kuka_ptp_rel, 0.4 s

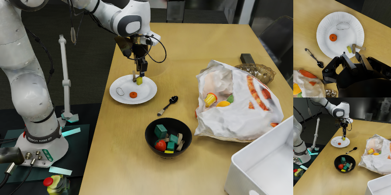R joints 19 -4 15 -136 -1 133 21, 403 277 75, 1 0 -100, -23 97 0, 46. Camera 322 -704 752, 9 76 -65, 99 -11 1

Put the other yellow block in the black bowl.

PTP_REL {A1 -1.05, A2 0.65, A3 0.86, A4 -0.21, A5 0.11, A6 0.46, A7 27.17}
GRIP(47.9)
